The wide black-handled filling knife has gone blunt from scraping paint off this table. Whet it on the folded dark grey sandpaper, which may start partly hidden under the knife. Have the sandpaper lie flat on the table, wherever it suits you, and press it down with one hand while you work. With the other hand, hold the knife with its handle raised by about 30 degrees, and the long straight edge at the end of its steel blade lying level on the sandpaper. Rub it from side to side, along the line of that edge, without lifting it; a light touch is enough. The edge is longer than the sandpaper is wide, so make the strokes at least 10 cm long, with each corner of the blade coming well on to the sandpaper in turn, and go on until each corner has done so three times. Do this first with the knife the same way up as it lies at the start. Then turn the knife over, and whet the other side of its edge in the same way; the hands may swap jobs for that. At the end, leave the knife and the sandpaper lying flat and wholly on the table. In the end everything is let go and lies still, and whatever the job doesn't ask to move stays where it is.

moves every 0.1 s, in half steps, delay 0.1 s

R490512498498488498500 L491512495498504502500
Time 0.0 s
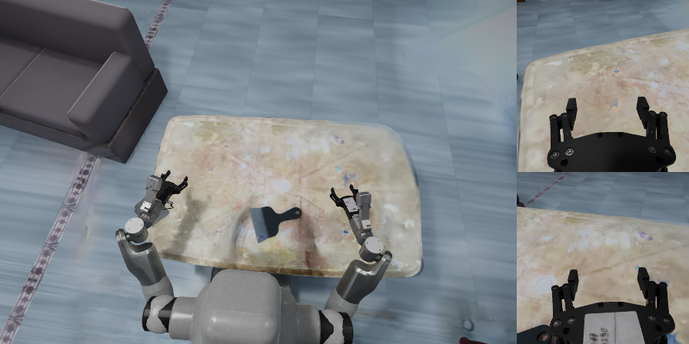C566 R591745346484528595599500517071e575769224 L428745359533528590594499466070e424769236

R481522495497478494500 L482524491494508503500
R475538494495468491500 L467540485493510505500
R464546491492460489500 L463546481491512507500
R458556488488450488500 L454560477489514508500
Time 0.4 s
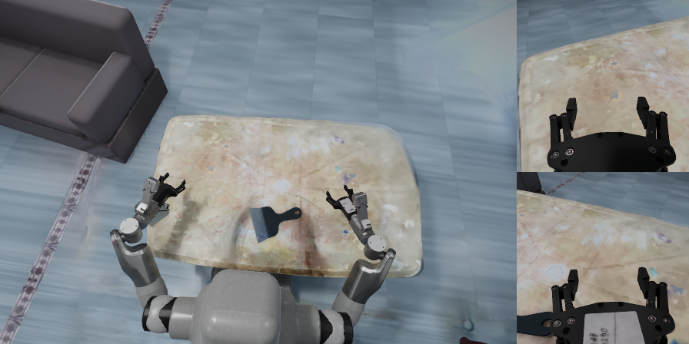C566 R585751345464532588592495539071e583766223 L424751357539533586591501458070e418767234

R450562487488442486500 L447564474489516508500
R450564489489440483500 L439574469485516508492
R448564488489440483500e590440535 L434576468483520511492
R450562487489440483500e584434550 L432580468484520513487e424450481
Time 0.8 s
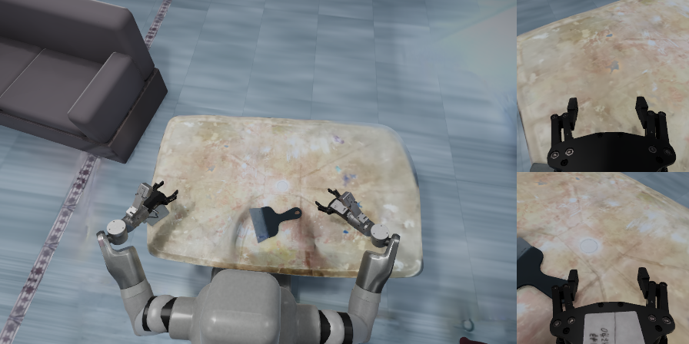C566 R574762342437541566569491572071e596759226 L415763352547541578585502447066e409762230

R451568485487440482500 L430580468486520512491e423442483
R450564489487440484500 L436586463483522511488
R450562491490438485500e550422600 L440584465481522511492
R456562492492440485500 L447574472483520511488e444446515
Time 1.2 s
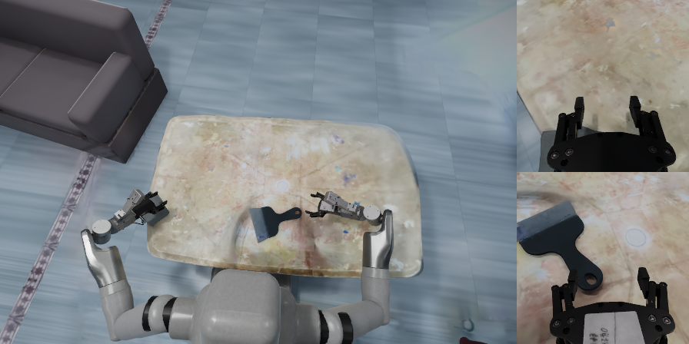C566 R560776338419553524524493597071e608745243 L401781344556554563573503432050e394751229

R466570489489442479500 L452566477487518510491e444442519
R472564492489448481500e507394624 L460562478487516510492
R479560493491450483500e485394630 L468554479487514508500
R490552498494458485500e471410614 L476538487491512505500
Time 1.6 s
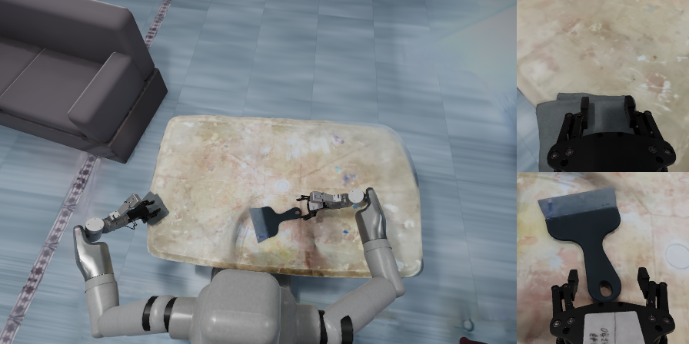C566 R552788336420559493490498599071e611729263 L393793339560562551564501423040e386742233

R496544501496466484500e461424601 L481530493493510505500e471460523
R507524503500482486500e475454559 L490516498496504503500e476466512
R509508505501494492500 L491510495
R502500502 L499506496
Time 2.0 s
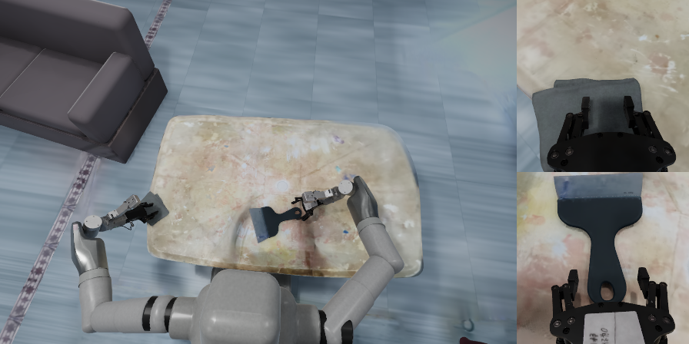C566 R552793336426564481475500597071e607719276 L391796339560565547561500421039e383738237

hold
hold
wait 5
R500514500 L505508503
R502528498 L511518506
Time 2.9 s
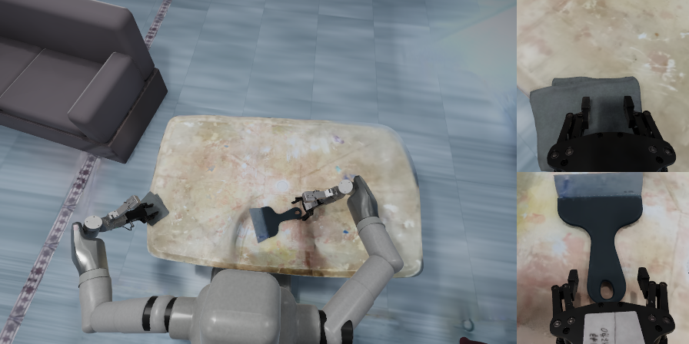C566 R552794336426564481475500597071e607720276 L391797339560565547561500421039e383738237

R501538496 L513524506
R504542497 L511528506e490484512
R502536498e482506517 L507524505e486478512
R502530498e484500517 L499524496
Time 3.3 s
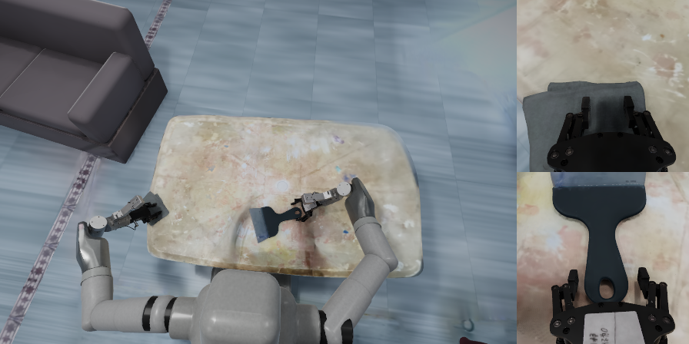C566 R551801336425563481475500597071e604722278 L393802340560564547561500421039e382738238

R506516499498500498492 L502512498
R502506500498500498492 L502508498
R502502500500500500495 L501508496
L501508496
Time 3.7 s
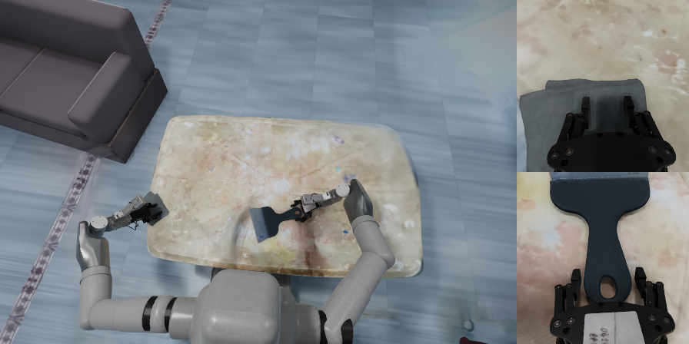C566 R552803336426564480475501597064e603722279 L393802340561564547561501421039e382737239

L501508496
L501508496
R500502500500500500460 L514506498
R500500500500500500460 L528506498
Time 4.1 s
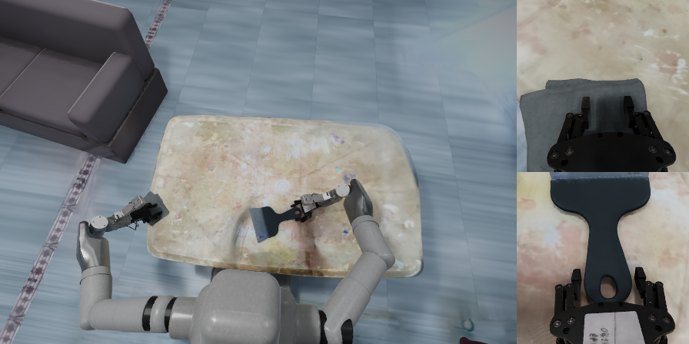C566 R552803336426564480475501597059e603722279 L393803340560564547561501421039e382737239

R500500500500500500460 L544506495e493486491
R500500500500500500460 L554506494e492484489
R500500500500500500460e497486509 L557508489496504501500
Re498482510 L561506491
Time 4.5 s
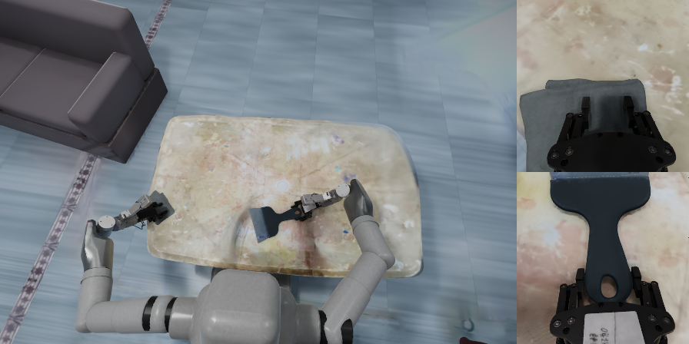C566 R552803335425563481476501597055e603722280 L402802341559564548562501422039e381735236

L563506490
L563508490
L561508491
L561506491
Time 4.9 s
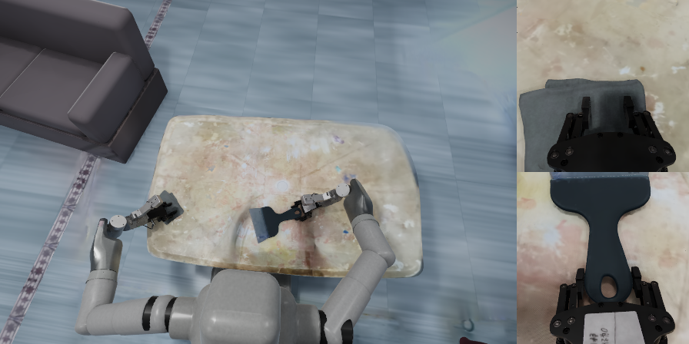C566 R552803335426564480475501597055e602720281 L413802342559564548562501422039e382736234

L561506491
Re495484509 L562508493
Re496482511 L562508493
L563506490
